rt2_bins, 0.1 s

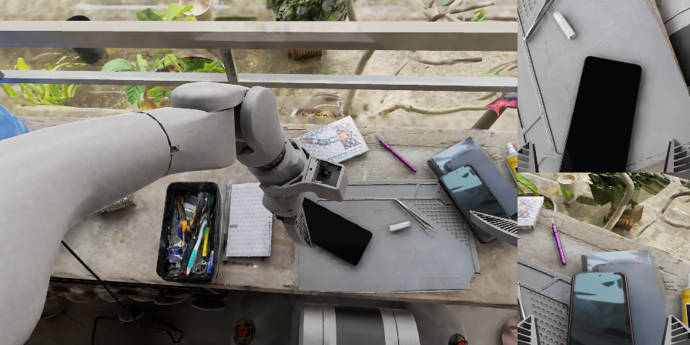R 533 -240 104, 61 30 -73, 45 -89 0, 104. L 504 91 92, -8 -31 -95, -97 26 0, 106. Camera 291 119 834, 37 10 -93, 7 -99 -8

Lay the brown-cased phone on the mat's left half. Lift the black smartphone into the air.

0 129 128 129 128 128 128 33 128 128 128 128 128 128 25
